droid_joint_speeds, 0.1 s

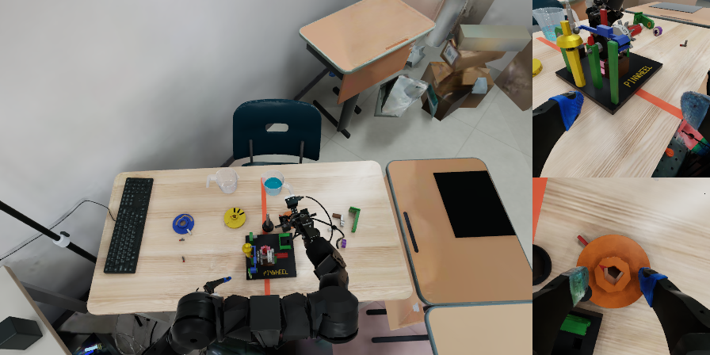R joints 42 9 -47 29 39 1 -30, 416 -108 31, 48 14 -87, 29 -96 0, 47. L joints 25 -37 33 67 -1 -13 -58, 135 97 92, 63 -77 -14, -77 -63 1, 91. Camera -87 -10 1242, 50 0 -87, -3 -100 -2

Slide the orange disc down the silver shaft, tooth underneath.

[-0.05, 0.02, 0.01, 0.04, 0.01, -0.02, 0.10, 0.80, 0.00, 0.00, 0.00, 0.00, 0.00, 0.00, 0.00, 0.00]
